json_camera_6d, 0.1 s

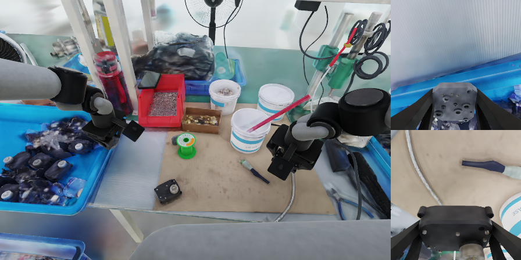R 255 81 535, 11 60 79, -76 -46 45, 68. L -253 35 584, -11 67 74, -33 67 -66, 42. Base. Camera 546, -1 -70 -72
{"right": {"position": [0.255, 0.081, 0.535], "rotation": [-0.634, 0.659, -0.404, -0.765, -0.457, 0.454], "gripper": 0.068}, "left": {"position": [-0.253, 0.035, 0.584], "rotation": [0.936, 0.320, -0.147, -0.334, 0.672, -0.661], "gripper": 0.042}, "base": [0.000, 0.000, 0.000]}

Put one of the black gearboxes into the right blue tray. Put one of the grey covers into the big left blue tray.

{"right": {"position": [0.286, 0.083, 0.533], "rotation": [-0.678, 0.633, -0.374, -0.724, -0.485, 0.491], "gripper": 0.026}, "left": {"position": [-0.263, 0.036, 0.582], "rotation": [0.946, 0.298, -0.125, -0.303, 0.680, -0.668], "gripper": 0.000}, "base": [0.000, 0.000, 0.000]}
